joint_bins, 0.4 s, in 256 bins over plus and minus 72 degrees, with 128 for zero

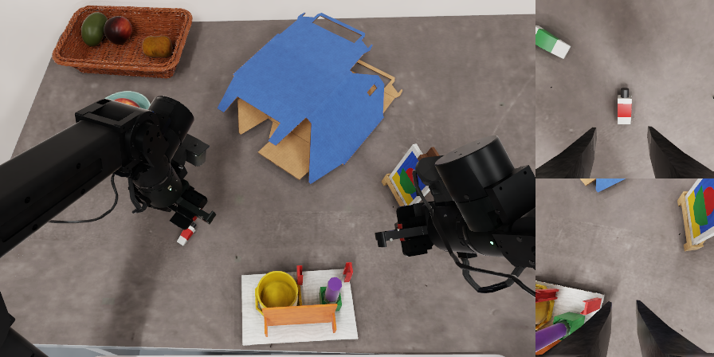R joints 32 62 55 -53 -2 21, 229 -161 166, 38 29 -87, 22 -95 -22, 17. L joints -22 99 73 -60 0 11, 298 187 79, 4 -2 -100, -54 -84 0, 37. Camera -1 1 710, 50 5 -87, 0 -100 -5

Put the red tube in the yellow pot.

107 113 121 134 126 94 50 128 129 128 128 128 129 105
